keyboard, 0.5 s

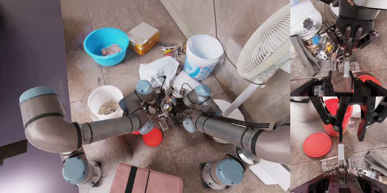R 175 974 459, -46 89 -4, -12 -1 99, 14. L 97 931 469, 34 94 6, 18 0 -98, 40. Camera 1086, 0 85 52, 100 0 0

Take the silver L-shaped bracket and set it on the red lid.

R> a57 f35 s102 e12 j5 x14 L> a83 r36 w45 i1 q6 l1 x1
